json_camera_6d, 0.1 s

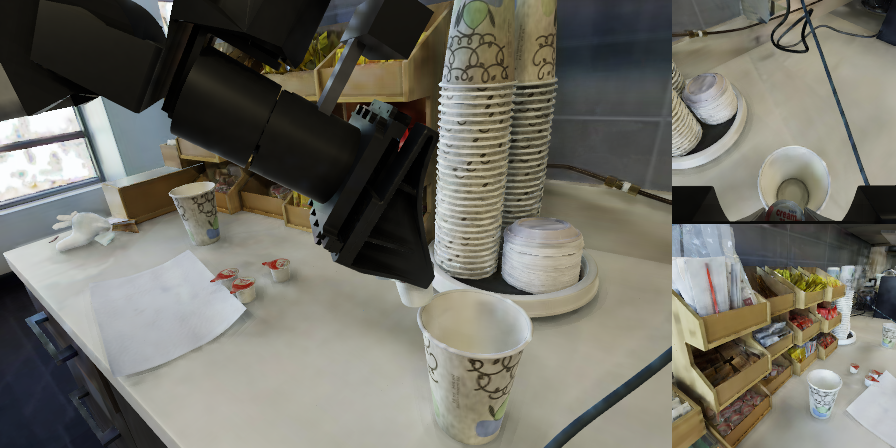R 58 32 301, 87 39 31, 14 39 -91, 32. Camera 320, -10 -91 -39
{"arm": {"position": [0.058, 0.032, 0.301], "rotation": [0.477, -0.833, -0.280, 0.145, 0.388, -0.910], "gripper": 0.032}}

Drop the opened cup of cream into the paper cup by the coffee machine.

{"arm": {"position": [0.064, 0.023, 0.290], "rotation": [0.446, -0.849, -0.283, 0.142, 0.379, -0.914], "gripper": 0.030}}
